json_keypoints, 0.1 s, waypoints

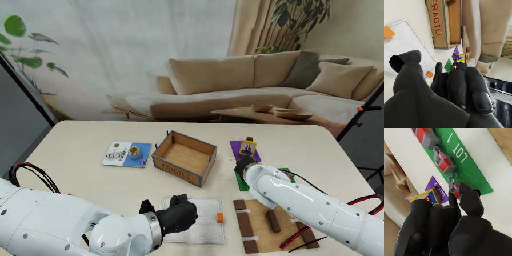R 468 -246 48, 1 -21 -98, -100 -8 1, 18, tips -3 -139 188, -3 -164 187, -20 -127 109, -5 -129 101, 11 -125 93. L 305 33 150, 57 7 -82, 37 -91 17, 37, tips -29 112 192, -29 158 187, -33 122 110, -15 126 104, -3 128 97. Camera 82 -11 704, 72 1 -70, 0 -100 -1
{"right": {"points": [466.9, -220.1, 165.4, 487.1, -244.0, 48.0, 449.1, -247.0, 48.3], "thumb": [-2.8, -138.7, 188.2], "index": [-2.5, -163.9, 187.3], "middle": [-19.6, -127.0, 109.5], "ring": [-4.9, -129.2, 101.3], "little": [11.0, -124.5, 92.6]}, "left": {"points": [236.5, 24.1, 247.7, 315.7, 7.0, 154.7, 294.9, 58.8, 144.8], "thumb": [-28.6, 112.3, 191.5], "index": [-29.0, 158.2, 186.9], "middle": [-33.4, 122.1, 109.9], "ring": [-14.8, 125.9, 104.4], "little": [-2.9, 128.2, 97.2]}}

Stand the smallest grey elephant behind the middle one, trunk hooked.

{"right": {"points": [467.2, -220.0, 161.2, 478.8, -244.7, 43.9, 458.0, -246.3, 44.0], "thumb": [-3.1, -139.0, 188.1], "index": [-2.6, -164.1, 187.4], "middle": [-19.7, -127.1, 109.4], "ring": [-5.0, -129.3, 101.2], "little": [10.9, -124.6, 92.5]}, "left": {"points": [236.1, 23.5, 248.5, 315.8, 5.1, 155.8, 293.9, 59.7, 145.3], "thumb": [-27.9, 113.0, 191.4], "index": [-28.6, 157.7, 186.6], "middle": [-33.5, 122.1, 109.8]}}
